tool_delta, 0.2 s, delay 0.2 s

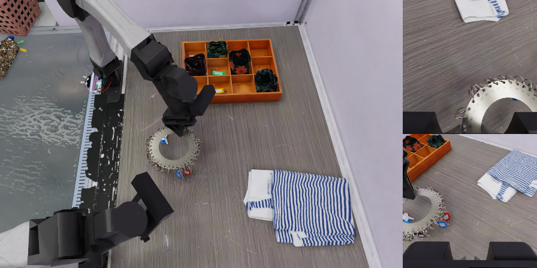R -94 659 131, 60 64 49, 60 5 -80, 12. L -62 729 384, 39 86 -34, -40 -18 -90, 26. Camera 832, 0 89 45, 100 0 0

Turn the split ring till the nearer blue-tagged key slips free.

R484545466487477509501 L525540521502501499474
